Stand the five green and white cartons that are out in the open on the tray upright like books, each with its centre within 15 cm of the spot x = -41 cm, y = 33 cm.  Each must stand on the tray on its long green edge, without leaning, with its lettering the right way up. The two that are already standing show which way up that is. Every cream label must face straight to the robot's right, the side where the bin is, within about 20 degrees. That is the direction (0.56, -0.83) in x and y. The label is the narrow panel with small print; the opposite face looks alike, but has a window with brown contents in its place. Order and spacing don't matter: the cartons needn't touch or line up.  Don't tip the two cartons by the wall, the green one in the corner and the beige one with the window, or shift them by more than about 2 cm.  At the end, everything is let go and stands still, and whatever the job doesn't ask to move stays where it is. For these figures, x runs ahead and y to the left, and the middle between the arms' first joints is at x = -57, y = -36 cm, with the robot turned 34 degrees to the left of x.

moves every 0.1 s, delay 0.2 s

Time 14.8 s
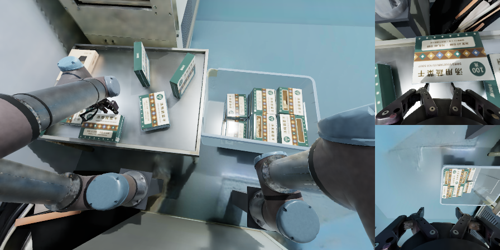C570 R682609302509587549401501516088 L384682336505598480402509519060

L504488494494510476500
L504489494494511475500
L505490493493511474500
L505489492492511474500
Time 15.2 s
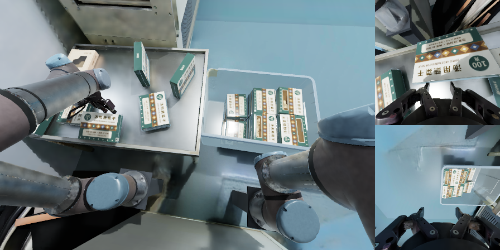C570 R682609302509587549401501516088 L385679336521595476407527526060

L504490490489506474500
L503491488486500475500
L502490487483496476500
L502490487480493478500
